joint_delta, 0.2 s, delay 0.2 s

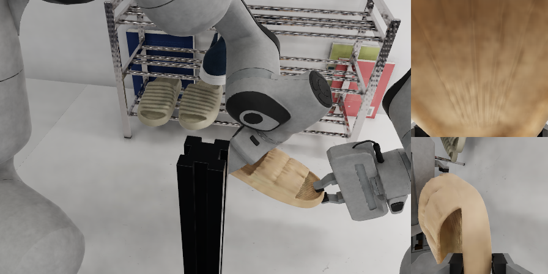R joints -2 3 1 -160 76 114 -27, 303 -153 145, -8 89 -45, 5 -45 -89, 24. L joints -25 12 -19 -135 47 122 82, 384 47 156, 25 54 -80, -90 43 0, 77. Camera -225 4 704, 76 12 -64, 16 -99 0

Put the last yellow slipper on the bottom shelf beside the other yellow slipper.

R500497500498495499501476 L521442506472482502550501
